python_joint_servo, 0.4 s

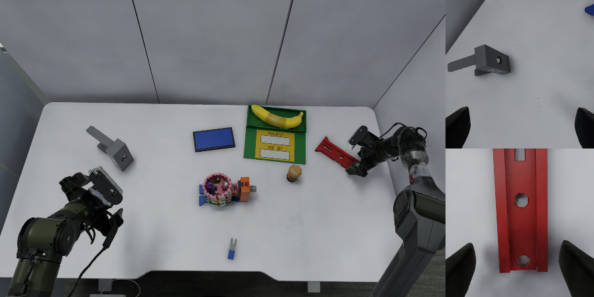R joints -18 132 -99 15 58 -78, 459 -404 33, 14 21 -97, 78 -63 -2, 70. L joints -2 52 -49 0 55 46, 243 286 264, 58 -3 -81, -62 -66 -42, 89. Camera 17 27 952, 46 0 -89, 3 -100 2
right.servo_j([-0.316, 2.312, -1.734, 0.266, 1.017, -1.354])
right.gripper.move(0.070)
left.servo_j([-0.041, 0.907, -0.855, -0.008, 0.953, 0.802])
left.gripper.move(0.089)

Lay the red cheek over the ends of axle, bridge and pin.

right.servo_j([-0.305, 2.336, -1.726, 0.271, 0.971, -1.358])
left.gripper.move(0.090)
